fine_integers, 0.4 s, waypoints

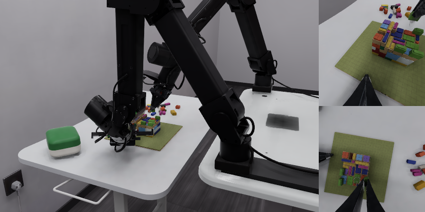R 308 28 83, 41 8 -91, 17 -99 -1, 6. L 345 154 16, 33 -75 -57, -91 -41 1, 0. Camera -72 841 409, 38 -86 -34, -91 -40 0
30763,2819,8338,-30138,-2505,-6642,649,34522,15411,1622,20253,-12959,10528,0

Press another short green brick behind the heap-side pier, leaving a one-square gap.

31100,3331,7133,-30682,-224,-6746,109,34520,15412,1616,20264,-12953,10516,0
